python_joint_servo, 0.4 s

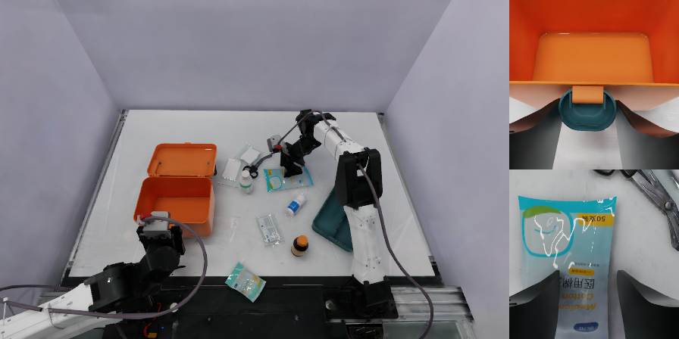R joints 13 142 122 -69 -42 -87, 451 -120 27, -13 65 -75, 99 17 -2, 50. L joints -63 21 15 -32 -57 -34, 185 233 107, 94 1 -33, 0 -100 0, 49. Camera -96 9 839, 56 -2 -83, -2 -100 2
right.servo_j([0.224, 2.473, 2.126, -1.208, -0.727, -1.512])
right.gripper.move(0.050)
left.servo_j([-1.096, 0.372, 0.259, -0.555, -0.997, -0.587])
left.gripper.move(0.049)

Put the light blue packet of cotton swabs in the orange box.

right.servo_j([0.228, 2.458, 2.241, -1.325, -0.732, -1.510])
left.servo_j([-1.086, 0.375, 0.263, -0.564, -0.972, -0.580])
left.gripper.move(0.005)
